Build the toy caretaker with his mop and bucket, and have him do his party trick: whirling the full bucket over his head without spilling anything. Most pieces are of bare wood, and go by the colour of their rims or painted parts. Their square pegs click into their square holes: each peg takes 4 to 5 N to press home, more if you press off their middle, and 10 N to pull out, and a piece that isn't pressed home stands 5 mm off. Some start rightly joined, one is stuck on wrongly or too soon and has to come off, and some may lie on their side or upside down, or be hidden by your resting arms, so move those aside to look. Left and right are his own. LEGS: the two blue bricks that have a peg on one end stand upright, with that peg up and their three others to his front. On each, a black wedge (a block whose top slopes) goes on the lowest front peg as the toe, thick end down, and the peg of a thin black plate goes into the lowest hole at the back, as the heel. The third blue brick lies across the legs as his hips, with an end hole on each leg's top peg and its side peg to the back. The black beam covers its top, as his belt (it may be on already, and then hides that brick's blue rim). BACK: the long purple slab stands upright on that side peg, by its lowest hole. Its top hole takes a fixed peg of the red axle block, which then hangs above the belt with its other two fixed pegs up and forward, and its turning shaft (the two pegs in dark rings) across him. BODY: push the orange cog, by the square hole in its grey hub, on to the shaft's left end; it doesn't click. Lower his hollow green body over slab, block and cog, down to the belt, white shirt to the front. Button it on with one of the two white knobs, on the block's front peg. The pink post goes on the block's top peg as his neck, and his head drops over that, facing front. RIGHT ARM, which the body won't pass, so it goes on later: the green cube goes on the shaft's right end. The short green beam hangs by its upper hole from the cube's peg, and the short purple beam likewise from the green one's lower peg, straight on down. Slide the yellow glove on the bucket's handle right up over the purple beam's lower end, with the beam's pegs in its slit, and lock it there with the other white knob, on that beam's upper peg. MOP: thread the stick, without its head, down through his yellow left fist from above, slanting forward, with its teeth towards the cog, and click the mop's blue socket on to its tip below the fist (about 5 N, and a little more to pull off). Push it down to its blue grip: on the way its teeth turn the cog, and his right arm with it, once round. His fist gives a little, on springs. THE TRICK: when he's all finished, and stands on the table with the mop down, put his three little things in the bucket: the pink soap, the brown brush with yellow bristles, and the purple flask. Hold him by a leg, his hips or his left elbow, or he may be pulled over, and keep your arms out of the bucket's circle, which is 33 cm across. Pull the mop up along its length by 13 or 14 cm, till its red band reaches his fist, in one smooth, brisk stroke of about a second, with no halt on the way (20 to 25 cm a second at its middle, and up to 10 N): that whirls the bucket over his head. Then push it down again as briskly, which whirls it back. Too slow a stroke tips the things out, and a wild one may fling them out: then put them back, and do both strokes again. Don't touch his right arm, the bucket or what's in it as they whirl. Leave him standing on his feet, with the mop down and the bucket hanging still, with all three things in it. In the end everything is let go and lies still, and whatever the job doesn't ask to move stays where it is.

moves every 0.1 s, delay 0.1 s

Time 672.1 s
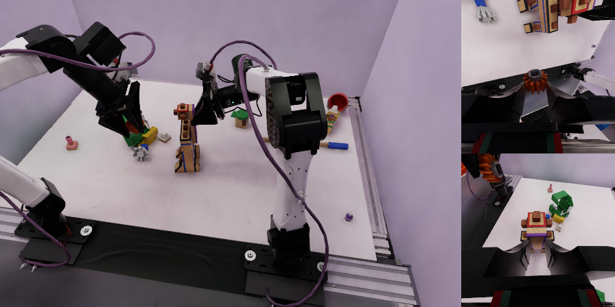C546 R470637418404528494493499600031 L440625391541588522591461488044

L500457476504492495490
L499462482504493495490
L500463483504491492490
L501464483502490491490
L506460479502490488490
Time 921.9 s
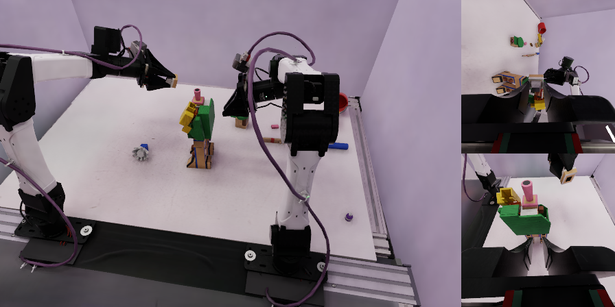C546 R493633424404527509510502599024 L456624452588532536535406499031

R483487491500497506500 L494464464497514474490
R486490490500498506500 L496481459497515477490
R488490490500498506500 L497489466500512483490
R489490490500497505500 L500499472502509487490
R489488491500497505500 L504503476506507490490
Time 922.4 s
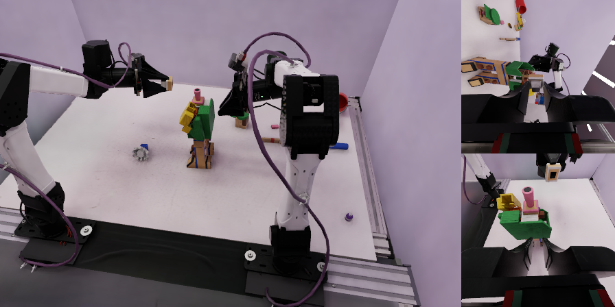C546 R490632424404526510511502599024 L455622439597511523510401508031

R489489490500497505500 L505506480507505493490
R489489490500497505500 L506513479506504495490
R490489490500497505500 L506515481506504496490
R491490489500496504500 L504514486504503496490
R491490489500496504500 L506514489503502497490
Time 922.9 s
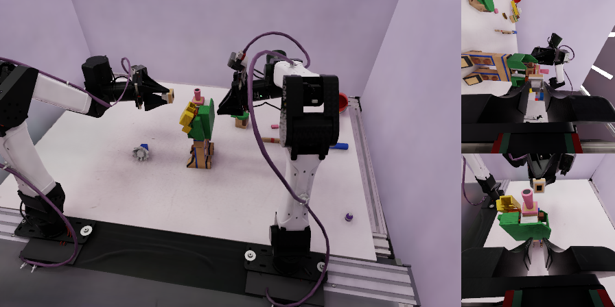C546 R489632424404526510511502599024 L457629431598506520505400505031

R491490489500496504500 L508511492503501497490
R491490490501496504500 L509510491503500498490
R491490490501496504500 L507507495503500498490
R491489491501497504500 L508503499503499498490
R491490491501497504500 L509500503503499498490
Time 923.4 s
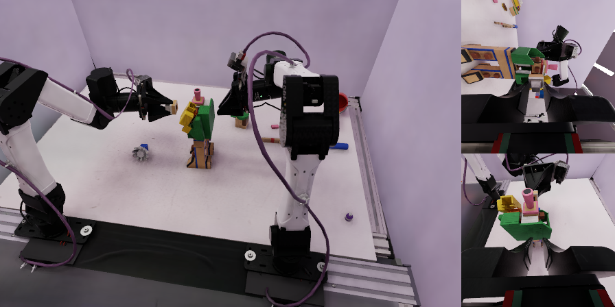C546 R489632424404526510511503599024 L459632427598504517504400504031

R491489491501496504500 L510500503
R491490490501496504500 L511500503
R491490490501496504500 L510499504
R491489491501497504500 L511498504
R491489491501496504500 L510496505
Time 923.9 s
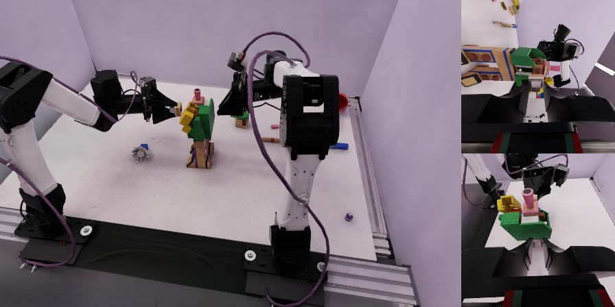C546 R489632424404526510511504599024 L463634426598505517504400504031

R491490491502496504500 L507496506
R491489491502496504500 L504495507502498498490
R491489491502497504500 L502494508502498498490
R491489491502497504500 L502494507502499498490
R491489491502496504500 L502494506
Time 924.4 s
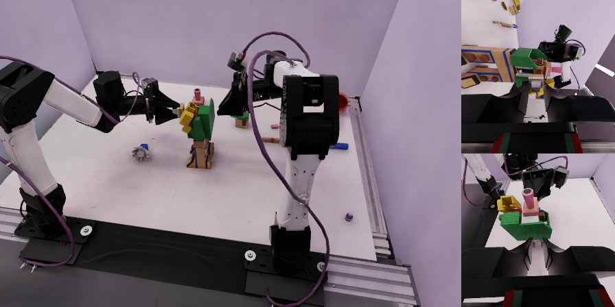C546 R489632424404526510511503599024 L464634425598505518504400505031

R491490490501496504500 L502494506503499498490
R491490490501496504500 L502494506503499498490
R491490490501496504500 L502494506503499498490
R491490490501497504500 L502494506502499498490
R491490491501496504500 L502494506
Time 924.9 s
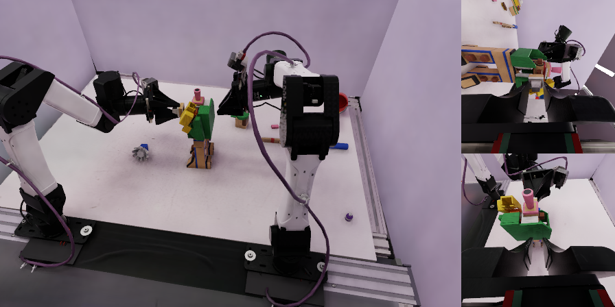C546 R489632424404526510511503599024 L464634426598505518504400504031

R491490491501496504500 L502495505
R491490490501496504500 L502495505
R491490491501496504500 L502495505
R491490491501497504500 L502495505
R491490491501496504500 L502495505
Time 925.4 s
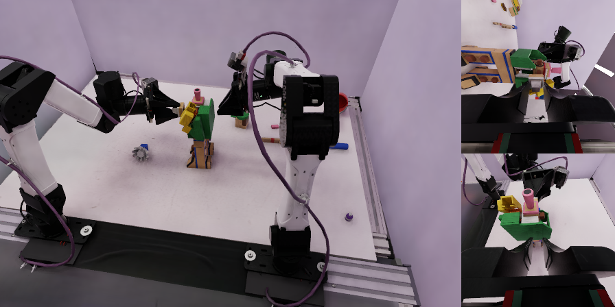C546 R489632424404526510511504599024 L464634426598504518504400505031

R491490491501496504500 L502495505
R491490491501496504500 L502495505
R491490491501497504500 L502494504
R491490491501496504500 L502494504
R491490491502496504500 L501493503
R491490491502496504500 L501494503
R491490491501497504500 L501495502
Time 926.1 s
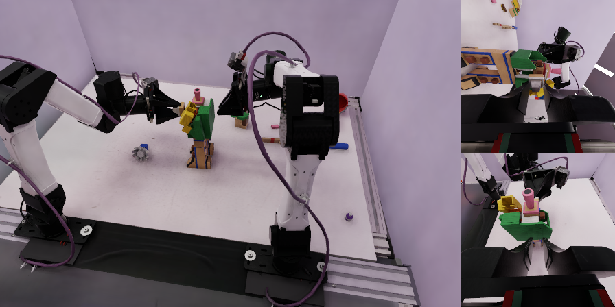C546 R489632423404526510511504599024 L464634426598504518503400505031

R491490491501497504500 L501495503
R491490491501497504500 L501495503
R491490491501496504500 L501495503
R491490491501496504500 L501495502
R492491491501497504500 L501495502
R493491492501497504500 L501496502
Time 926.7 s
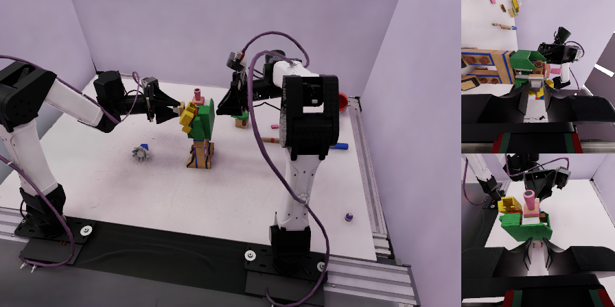C546 R489632423404526509510503599024 L464633427598503519503400504031

R494491492501497504500 L501497502
R494492492500497504500 L501497502
R494493492500497504500 L501497501
R494493492500497504500 L500497501
R494493492500497504500 L500497501
R492491490500497504500 L502496501505502500490
R490490488500497504500 L504495500508503500490
R490490488500497504500 L504495500510503500490
R490490488500498504500 L505498498508503501490
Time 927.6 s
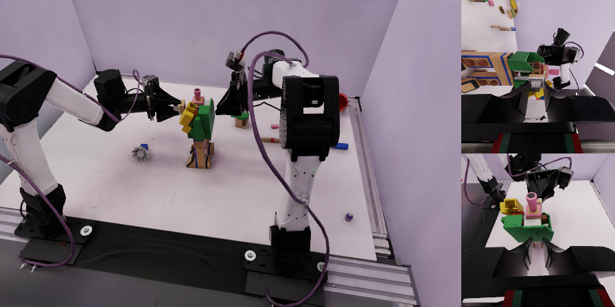C546 R487631422404525509509502600024 L465632428598502518502400500031

R490491490500498504500 L507500497506503501490
R491492490499498504500 L507500497504502501490
R492492493500498503500 L505501498503502501490
R495494495500498503500 L502501499
R496496495499499503500
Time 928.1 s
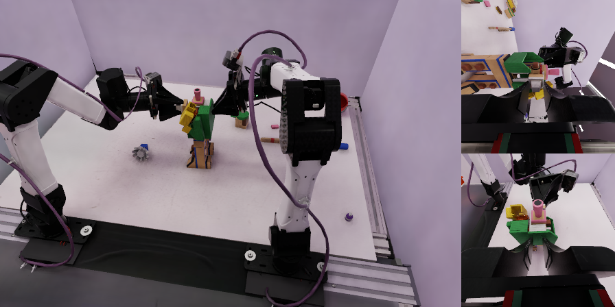C546 R486629420403524509509501600024 L467632427599502517502400496031

R496496495499499503500
R496497495499498503500
R496496495500498503500
R496495495500498503500
R496496495500498503500 L500503500
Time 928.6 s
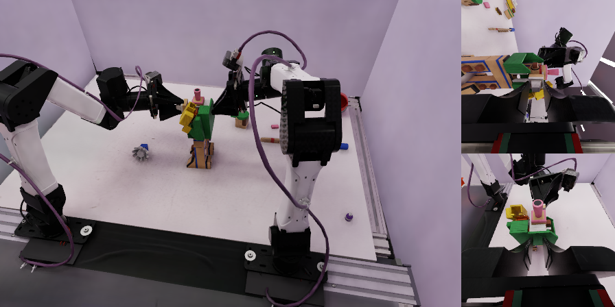C546 R486629420403524509510502600024 L467631427599501517502400494031

R496496495500498502500 L500503499
R496496495500498502500 L500502499
R496496495500498502500
R496496495500498502500
R497496495500498502500
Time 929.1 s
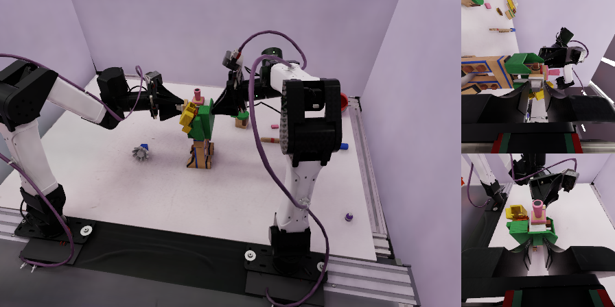C546 R486629420403524509510502600024 L467632427599502517503400495031

R497496495500498502500
R497496495500498502500
R497496495500498502500
R497496495499498503500
R497496495499498502500
R497496495499498502500
R497496495
R497496496
R497496496
R497496496
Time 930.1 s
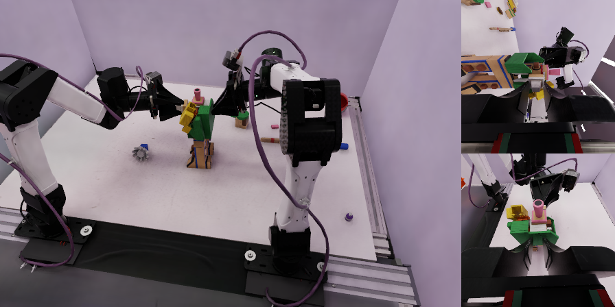C546 R485629420403524508509503600024 L467632427599502516503400495031

R497496496
R497495496
R497496496 L500500499498499499490
R497496497 L501501497497497498490
R497496497 L502501497497497498490
R497496497 L503501497498497498490
R498496497 L503503498
R498496497 L504504499
R498496497 L502505499
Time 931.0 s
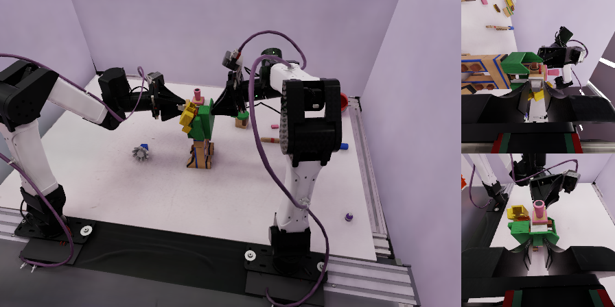C546 R485629420403524508509503600024 L469631426599501516502400496031

R498496497 L502505499
R498496497 L501505499
R498496498 L501505499
R498496498 L501505499
R498496498 L501505499
R498496498 L501505499
R498496498 L501505499
R498496498 L501505499
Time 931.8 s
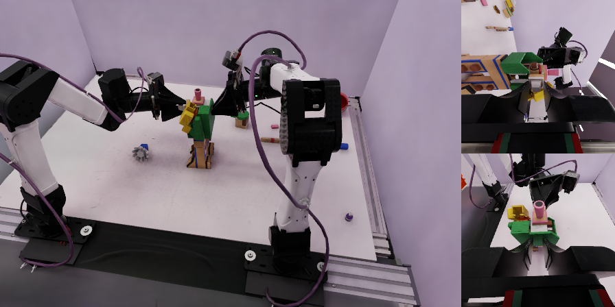C546 R485629420403524508509503600024 L469631426599501517501400496031

R498496498 L501504500
R498497498 L501504500
R498497498 L501504500
R498497498 L501504499
R498497498 L501504499
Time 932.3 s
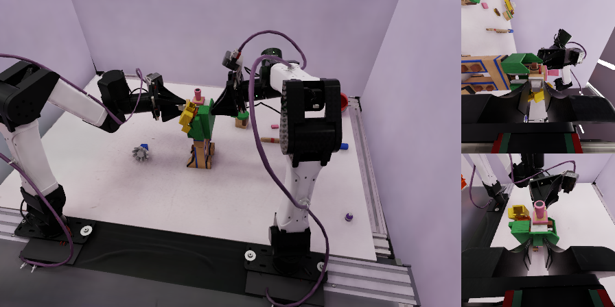C546 R485629419403524508509503600024 L469631426598500519501400496031

R498497498 L500504500
R498497498 L499505501
R498497499 L499508501498501502490
R498497499 L499511501497501502490
R498497499 L499511501497501502490
R498497499 L499512501497501503490
R498497499 L499514500497501503490
R498497499 L499513500497501503490
R498497499 L499512500497501503490
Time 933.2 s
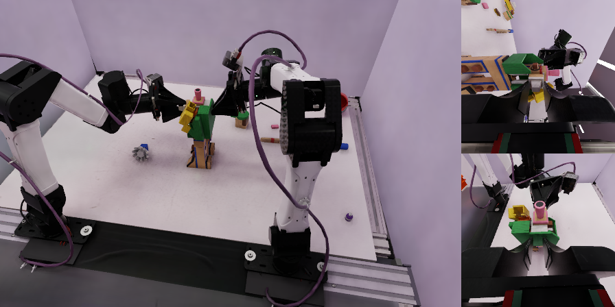C546 R485629419403524508509504600024 L469632426598500519501400497031

R498498499 L499509500498500503490
R498498500 L499510500498500503490
R498498500 L498510500498500503490
R498498500 L498510500498500503490
R498498500 L498510500498500503490
R498498500 L499509500498501503490
R498498500 L499509500498501503490
R498498500 L499508500498501502490
R498498500 L499508500498501502490
R498498500 L499505500498502502490
R498498500 L499503501498504501490
R499498500 L500500501499505501490
R498498500 L502498501499506500490
R499499500 L503497501499505500490
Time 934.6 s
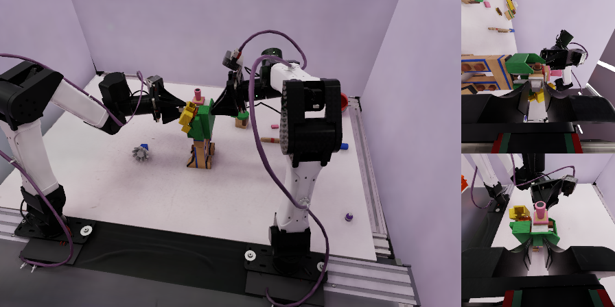C546 R485629419403523508509504600024 L469633426598500519501400498031

R499499500 L504496501499505500490
R499499500 L504496501500504500490
R499498500 L504496501500504500490
R498498500 L504496501500503500490
R498499500 L504496501500503501490
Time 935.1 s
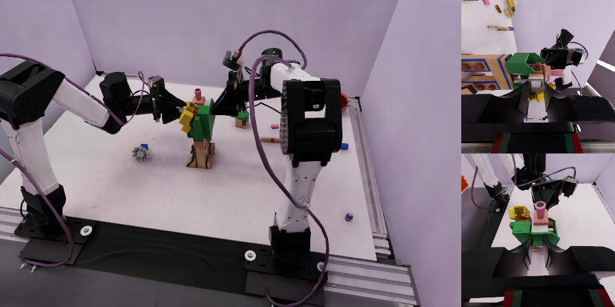C546 R485629419403523508509504600024 L469633426599500517501400499031

R498499500 L503496501500503501490
R498498500 L503496501500503501490
R498499500 L504496501500503501490
R498498500 L504496501500503500490
R498499500 L499498500500502500490
R498499500 L495500499500500500490
R498499500 L495500499
R498499500 L495498497499498504490
L495494496499497507490
L495491495499496510490
L495489494500496511490
L497490494501495511490
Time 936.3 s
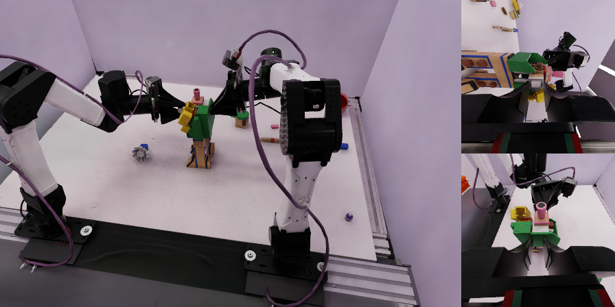C546 R485628419403522507507503600024 L468633426597508522508400501031

R501501502 L498492495501493511490
R502502502 L499492497502492511490
R502502502 L500492497502492512490
R502502502 L500492497502495509490
R502502502 L501492498502498506490
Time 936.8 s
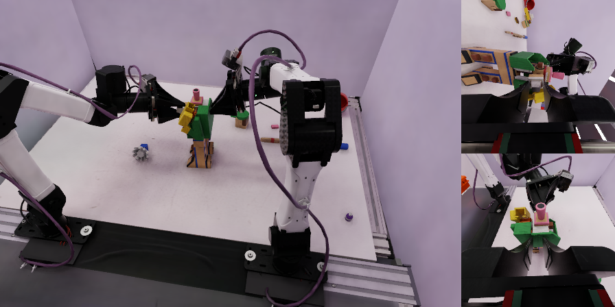C546 R484628419403522506507503600024 L467633425592520533520402504031

R502502502 L501492499502500503490
R502502502 L501491499
R502502501 L502489499503502500490
R502502501 L502488498503503499490
R502502501 L502487498503503499490
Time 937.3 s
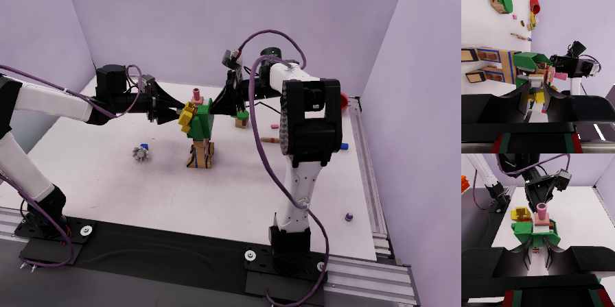C546 R484628419403522507507503600024 L466634425591523534523403505031

R502502501 L502487498503503499490
R502502501 L502487498503503499490
R502502501 L502487499503503499490
R501502501 L502487498503503499490
R501502501 L502487498503503499490
R501502501 L502487499503503499490
R501502501 L502487498503503499490
R501502501 L502487499503503499490
R501502501 L502487499503503499490
R501502501 L502487499503503499490
R501502501 L502487499503503499490
R501502501 L502487498503503499490
R501502501 L502487498503502499490
R501502501 L502488498503502499490
R501502501 L502488498503502498490
L502488498503502498490
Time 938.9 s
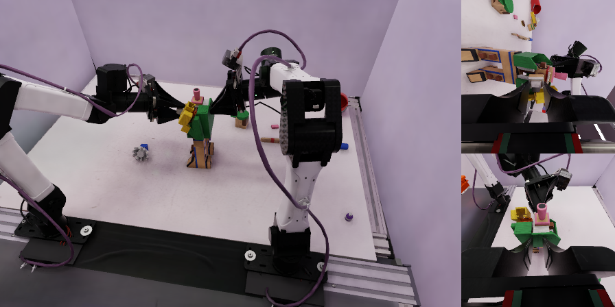C546 R485628419403522507508503600024 L466634425591525534524403505031

L502488498503502498490
L502488498503502498490
R502501501 L499490498503502498490
R503501501 L496491498503502498490
R503501500 L494493499503502498490
R504501500 L493494499503502498490
R504501500 L493492498503502498490
R503501501 L494490498502502498490
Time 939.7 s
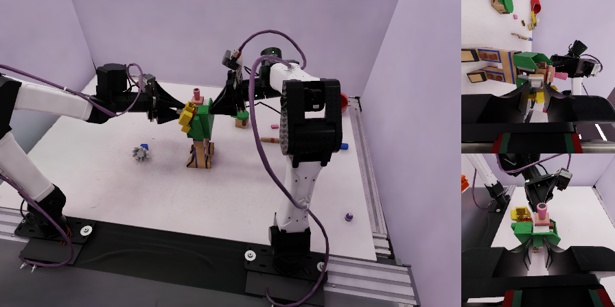C546 R485628419403522507507502600024 L467634424591524533525403504031

R503501501 L495489497502502498490
R503500501 L496488498502502498490
R503500501 L496487499502501497490
R503501501 L496487499503501497490
R503501501 L495486500503501497490
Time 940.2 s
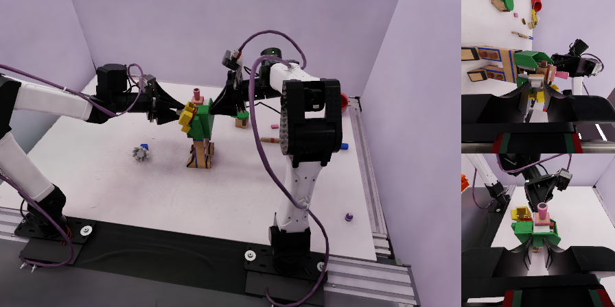C546 R485628419403522507507502600024 L466634424591525532525403504031

R503501501 L495486500503501497490
R503500501 L495486500503501497490
R503500501 L496486499503501497490
R503501501 L496487500503501497490
R503500501 L496488500503501497490
R503500502 L496491501
R503500502 L496492502
R503500502 L496492502
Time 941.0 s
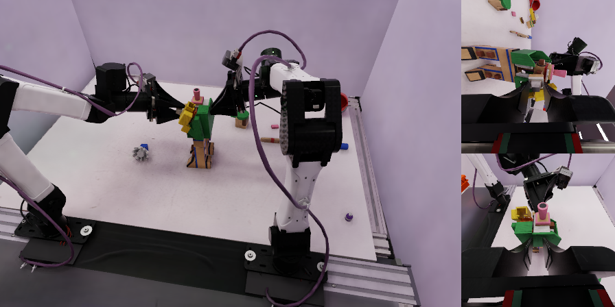C546 R485628419403522506507503600024 L466633423592524532524403503031

R503500502 L496492502
R503500502 L496492502
R503500502 L496492502
R503500502 L496492503
R502500502 L496492503
R502500502 L497493503
R502500502 L498494502
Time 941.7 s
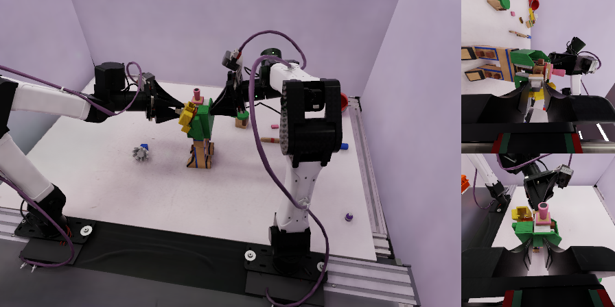C546 R485628418403522506507503600024 L466632423592523531524403503031

R503500502 L499495502
R503500502 L499495502
R502500502 L499495502
R502500502 L499495502
R502500502 L499495502
R502500503 L499495502
R502500502 L499496501
R502500502 L499496501
R503499503 L499497501
R503500503 L499497502
R502500502 L500498502
R502500502 L500498502
R502499502 L500496503501498498490
R502500503 L501494505502496497490
R502500503 L502495505502496497490
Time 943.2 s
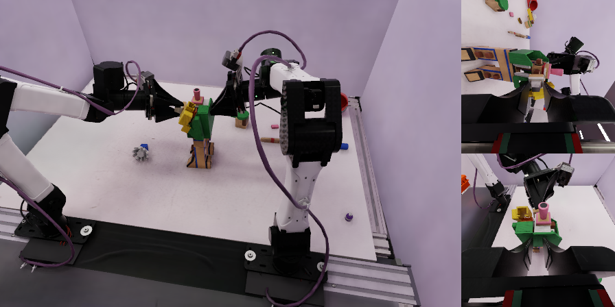C546 R485628418403522506507503600024 L466631424592522532523403501031

R502500502 L502497505501496498490
R502499503 L503500504500496499490
R502500503 L504502503499497499490
R502500503 L505503503
R503500503 L506504503
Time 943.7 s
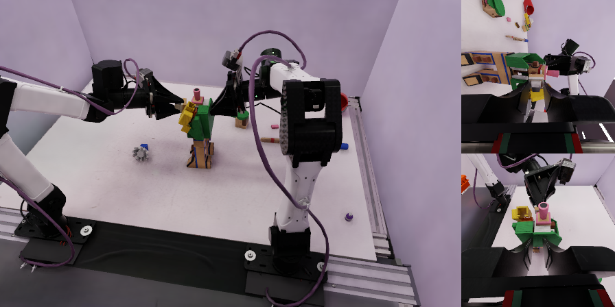C546 R485628418403522506507503600024 L466629425592519535520402499031

R503500503 L506505502
R502500503 L505506501
R502500502 L505507501
R502500502 L504507501497498501490
R502500503 L504507501497498501490
R502500503 L504507501497499501490
